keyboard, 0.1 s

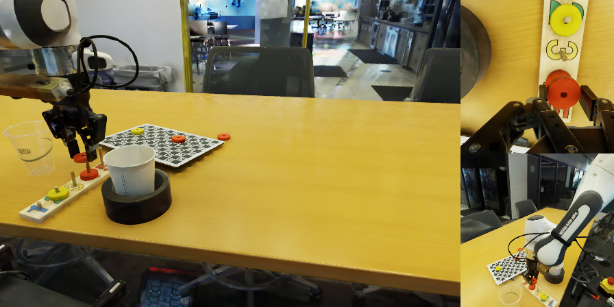R -310 281 579, 0 100 0, -95 0 32, 37. Camera 349, 0 44 90, 100 1 0

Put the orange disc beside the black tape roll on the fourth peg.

> x37
